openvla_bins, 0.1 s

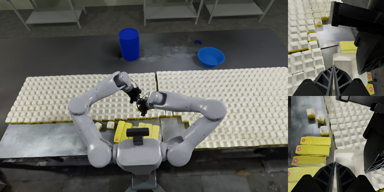R -38 96 1105, -50 28 82, 21 -88 43, 0. L -29 51 1133, 52 63 58, -22 75 -62, 0. Camera 1304, -2 -55 -84

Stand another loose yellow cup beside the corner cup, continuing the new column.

128 128 128 128 128 128 0 128 128 128 128 128 128 46
